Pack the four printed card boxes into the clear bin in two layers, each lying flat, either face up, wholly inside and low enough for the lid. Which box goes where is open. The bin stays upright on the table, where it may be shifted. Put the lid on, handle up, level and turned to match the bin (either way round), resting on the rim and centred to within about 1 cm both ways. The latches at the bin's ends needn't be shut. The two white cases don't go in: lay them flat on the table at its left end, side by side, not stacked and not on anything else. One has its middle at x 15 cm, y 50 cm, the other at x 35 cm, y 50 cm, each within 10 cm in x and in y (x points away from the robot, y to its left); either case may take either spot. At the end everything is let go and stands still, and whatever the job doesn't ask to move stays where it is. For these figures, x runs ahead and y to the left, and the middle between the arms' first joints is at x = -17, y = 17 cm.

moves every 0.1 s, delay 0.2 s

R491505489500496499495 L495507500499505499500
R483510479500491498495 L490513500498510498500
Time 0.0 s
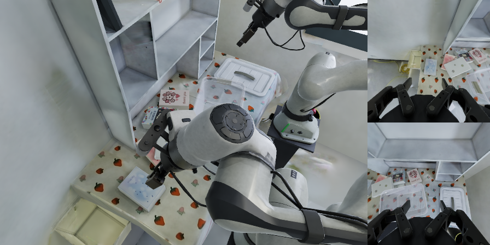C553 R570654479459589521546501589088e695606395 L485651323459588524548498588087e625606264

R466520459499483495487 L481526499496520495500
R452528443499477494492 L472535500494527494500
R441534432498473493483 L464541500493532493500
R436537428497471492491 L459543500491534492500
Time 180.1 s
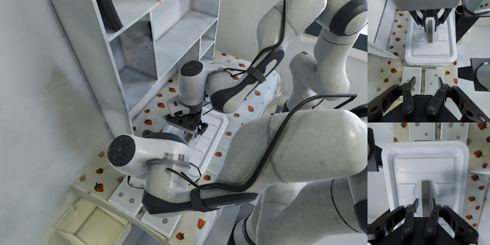C553 R512706388501600500411500546045e613583416 L484692338516594530588500453069e579578285

R494509498
R496507498
R496503499
R497503499
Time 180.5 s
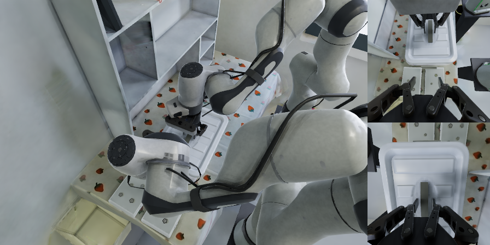C553 R511708387499600500411499545045e612584416 L484692338516594530588500453069e579578285

R498503499
R499489500
R500474500
R503455504
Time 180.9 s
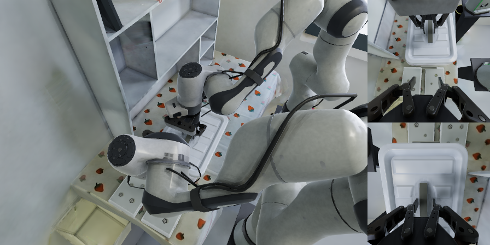C553 R510708387499600500411499545045e612584416 L484692338516594530588500453069e579578285

R508438507
R512429510500500499505
R517427512500500499505
R518444511500499500505
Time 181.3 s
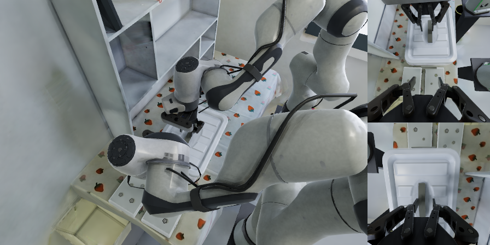C553 R508700388500600500411500546045e613584417 L484692338516594530588500453069e579578285

R517463509
R516479508
R515488507
R515491507
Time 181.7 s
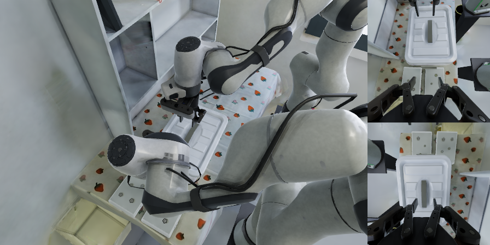C553 R508687389499600498411500545050e618581420 L484692338516594530588500453069e579578285

R514491507
R513490507
R511491506
R508493504
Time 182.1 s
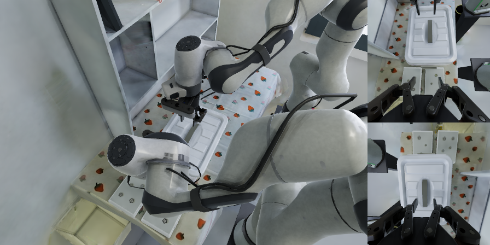C553 R510686389500600499411501545050e619581420 L484692338516594530588500453069e579578285

R505496502
R502500501
R499502500
R497503499
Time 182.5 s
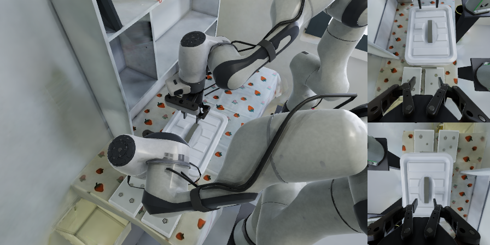C553 R513683391500600499410500544050e623580421 L484692338516594530588500453069e579578285

R496503499
R496502499
R496502499
R496502498
R496502498
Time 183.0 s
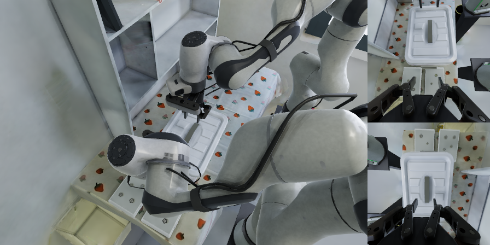C553 R513684391500600499410500544050e623580422 L484692338516594530588500453069e579578285

R496502498
R496502499
R495512497
R495522496
R495534494
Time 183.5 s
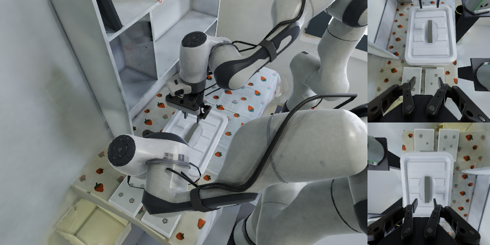C553 R513684391500600499411500545050e623580421 L484692338516594530588500453069e579578285

R496543493500501500500
R498546493
R499546493
R500537495
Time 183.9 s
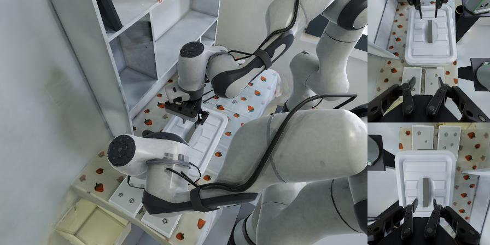C553 R511693389500600500411500545050e619581419 L484692338516594530588500453069e579578285

R501528496
R501520497
R502515497
R502509497
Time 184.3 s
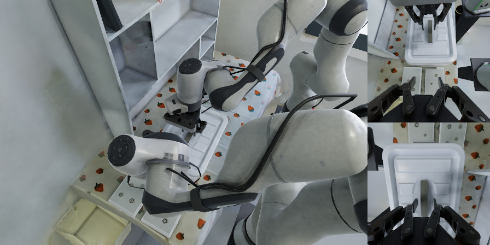C553 R511704389500600502411499545050e613583417 L484692338516594530588500453069e579578285

R503505497
R502502497497501500490
R502500497497501500490
R502500497497501500492
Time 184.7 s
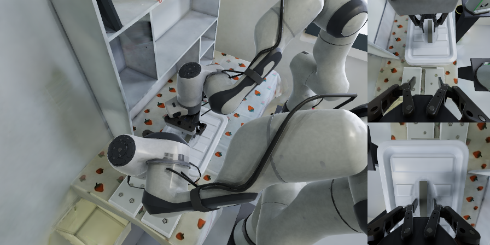C553 R511707389500600502411499545049e612584416 L484692338516594530588500453069e579578285

R503500497
R503500497
R503500498
R503500499
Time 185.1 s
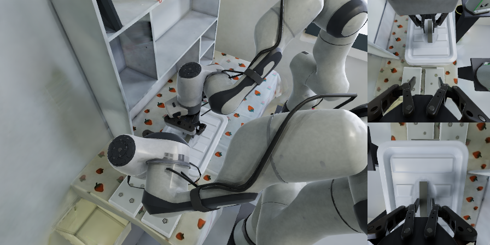C553 R510707388500600501411499545040e612584416 L484692338516594530588500453069e579578285

R503500500
R503500501
R503500501
R503500501500499500460
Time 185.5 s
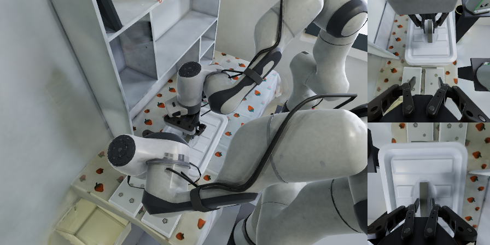C553 R510707388500600500411500546040e612584416 L484692338516594530588500453069e579578285

R503500501500500500460
R503500501501500499462
R501501503501500499478
R500501503501500499478
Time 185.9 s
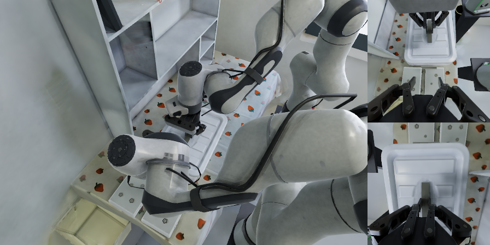C553 R511707387500600499411500546023e612584416 L484692338516594530588500453069e579578285

R500501503501500499478
R500501503
R500501503
R500501502
R500501503
R500501502
R500501502
R499501501
R497500500
R495500498
R494500497
R494500497
R493500496
R493502496
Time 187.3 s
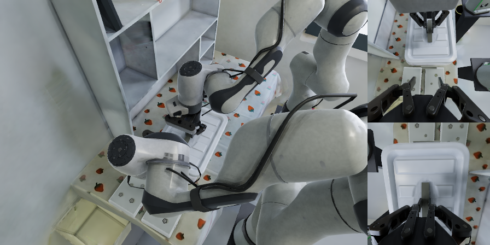C553 R511707387500600499411501546023e612584416 L484692338516594530588500453069e579578285

R493504496
R493506496
R493507496
R493507496
R493507496
R493505496
R493504496
R493504496501500500522
R493504496501500501522
R493504496501500501522
R492504496501500501512
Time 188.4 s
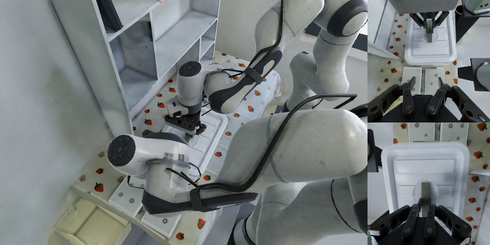C553 R511707387501600499411501546028e612584416 L484692338516594530588500453069e579578285

R492502496
R492502496
R493502497
R495502497
